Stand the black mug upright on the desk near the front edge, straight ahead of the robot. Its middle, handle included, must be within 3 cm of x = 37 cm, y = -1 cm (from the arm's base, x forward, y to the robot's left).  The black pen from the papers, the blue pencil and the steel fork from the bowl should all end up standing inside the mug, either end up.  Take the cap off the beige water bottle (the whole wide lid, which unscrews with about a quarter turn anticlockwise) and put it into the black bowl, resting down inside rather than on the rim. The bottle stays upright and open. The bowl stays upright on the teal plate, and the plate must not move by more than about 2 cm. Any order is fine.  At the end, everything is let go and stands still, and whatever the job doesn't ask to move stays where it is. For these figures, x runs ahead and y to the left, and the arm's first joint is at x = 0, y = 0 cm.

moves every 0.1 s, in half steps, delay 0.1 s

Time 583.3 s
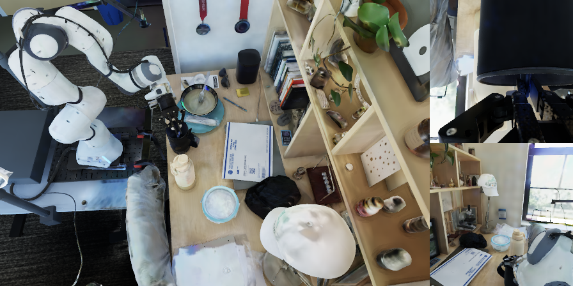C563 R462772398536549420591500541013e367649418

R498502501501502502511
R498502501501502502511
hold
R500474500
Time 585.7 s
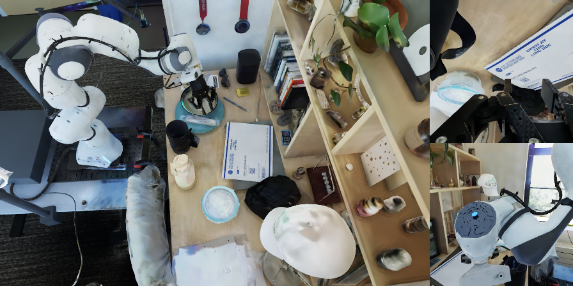C563 R497767423531580448582505558040e392650403

R585568554524488522500
R583568553524490522500
R583568553523490521500e624570459
R582568554520490520500e618576468
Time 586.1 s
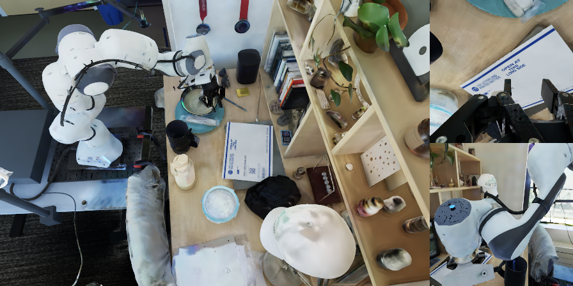C563 R507774431527588460577505563040e408655395

R581570557520488520500
R578570559521488522500
R577570558521490522500
R577572555521490522500
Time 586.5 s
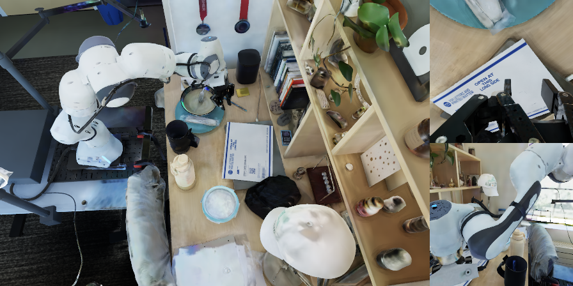C563 R518781439522593472572504569040e421664392

R576574553522492523500
R574574553522492523500
R574574553521492525500
R570574551519492523500
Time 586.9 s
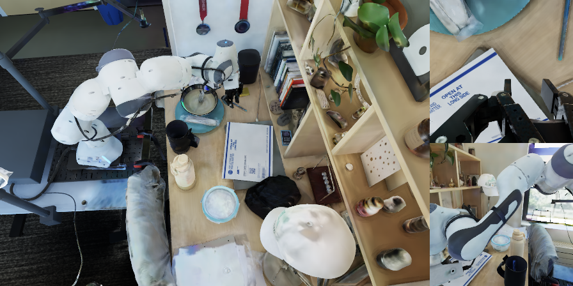C563 R529788447516597484567501574040e432676390

R564572547517494523500
R552564536514496519500
R544558530510498517500
R537552523509498516500e538572532
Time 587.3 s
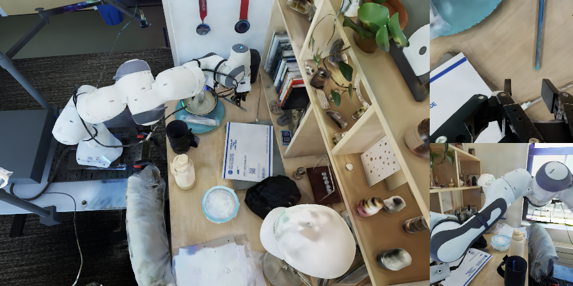C563 R537794454509599494563499578040e441688391

R530546517508498514500
R524542512504498512500
R519538509503500510500
R514536505500500510500
